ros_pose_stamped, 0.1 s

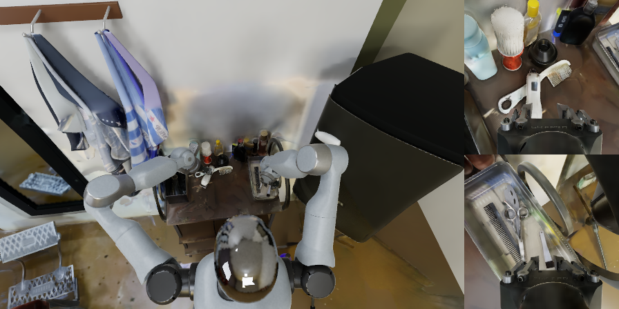R 488 -195 56, 17 -11 -98, -54 -84 1, 25. L 574 124 94, 29 -31 -91, -45 -88 15, 43. Camera -140 37 1277, 57 -3 -82, -6 -100 0
right_pose: {position: {x: 0.4877, y: -0.1954, z: 0.0562}, orientation: {x: 0.955, y: -0.278, z: 0.096, w: 0.031}}
right_gripper: {position: 0.0247}
left_pose: {position: {x: 0.5737, y: 0.1242, z: 0.0941}, orientation: {x: 0.952, y: -0.215, z: 0.181, w: 0.120}}
left_gripper: {position: 0.0430}

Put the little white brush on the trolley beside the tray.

right_pose: {position: {x: 0.4892, y: -0.1975, z: 0.0386}, orientation: {x: 0.979, y: -0.189, z: 0.069, w: 0.033}}
right_gripper: {position: 0.0242}
left_pose: {position: {x: 0.5962, y: 0.1316, z: 0.0700}, orientation: {x: 0.963, y: -0.208, z: 0.137, w: 0.097}}
left_gripper: {position: 0.0418}
